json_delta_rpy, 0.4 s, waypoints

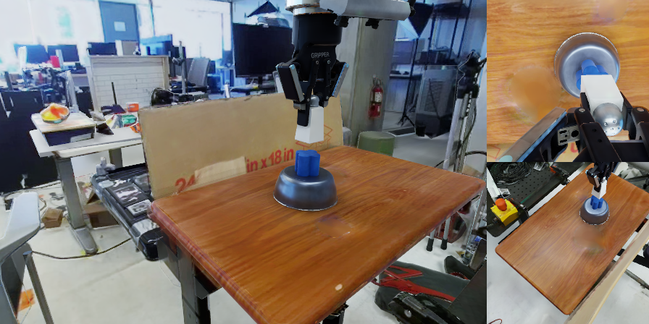R 593 36 149, 0 0 -100, 5 100 0, 32. Camera 265 417 245, 76 -56 -34, -59 -81 0

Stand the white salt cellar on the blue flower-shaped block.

{"arm": {"position": {"x": 0.2, "y": 0.3, "z": -15.6}, "rotation": {"roll": 0.1, "pitch": -0.1, "yaw": 0.1}, "grip": 0.00}}
